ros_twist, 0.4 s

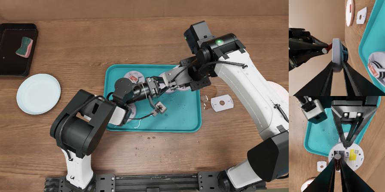R 331 -106 174, 8 16 -98, 94 32 13, 13. L 345 -61 141, 31 -95 -1, 12 5 -99, 23. Camera 63 35 809, 33 0 -94, -3 -100 -1

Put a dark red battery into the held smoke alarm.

right_twist: {linear: {x: -0.001, y: -0.001, z: -0.002}, angular: {x: 0.00, y: 0.01, z: 0.01}}
right_gripper: {position: 0.000}
left_twist: {linear: {x: 0.001, y: 0.000, z: 0.000}, angular: {x: 0.00, y: 0.00, z: 0.01}}
left_gripper: {position: 0.000}
